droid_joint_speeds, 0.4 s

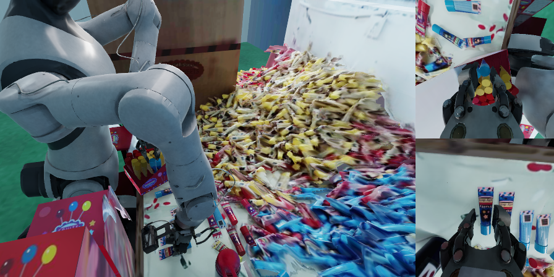R joints 28 -57 -91 -100 -122 -7 -29, 216 -377 21, -35 -1 -94, -1 100 0, 37. L joints -31 -94 46 -123 -25 22 -7, 195 -54 138, 5 -39 -92, -99 -14 1, 23. Camera 213 -747 735, 24 76 -60, 95 -30 0

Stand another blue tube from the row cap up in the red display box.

[-0.06, 0.00, 0.02, 0.03, 0.00, 0.00, 0.02, 0.69, 0.05, -0.02, 0.03, 0.03, 0.02, 0.01, 0.02, 0.90]
